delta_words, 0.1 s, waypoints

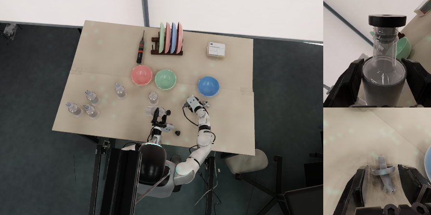R 175 1342 456, -32 58 75, 81 -24 53, 42. L 0 1240 361, 20 -12 97, 65 76 -4, 53. Camera 1367, 0 96 29, 100 0 0

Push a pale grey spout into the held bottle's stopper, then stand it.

R left 1 down 4 away 1 tipright 1 close 20 L right 0 tipaway 0 close 11
